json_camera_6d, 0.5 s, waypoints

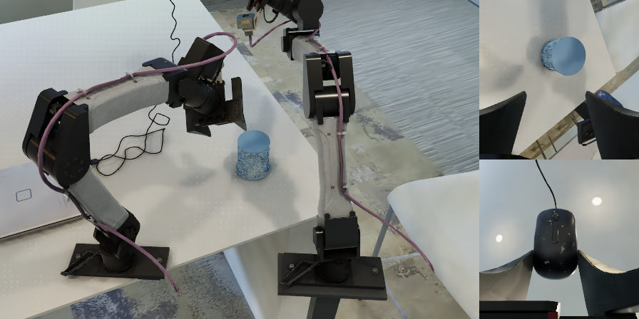R 18 -455 1110, -84 -50 -20, -11 53 -84, 62. L -32 -74 1135, 38 16 91, 92 -15 -35, 86. Camera 938, 0 -70 -71
{"right": {"position": [0.018, -0.455, 1.110], "rotation": [-0.526, 0.688, 0.499, -0.107, 0.529, -0.842], "gripper": 0.062}, "left": {"position": [-0.032, -0.074, 1.135], "rotation": [-0.076, -0.975, 0.207, 0.924, -0.147, -0.354], "gripper": 0.086}}

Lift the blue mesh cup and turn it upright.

{"right": {"position": [0.034, -0.436, 1.140], "rotation": [-0.433, 0.606, 0.667, -0.149, 0.682, -0.716], "gripper": 0.022}, "left": {"position": [-0.001, -0.052, 1.156], "rotation": [0.137, -0.967, 0.214, 0.974, 0.092, -0.209], "gripper": 0.087}}
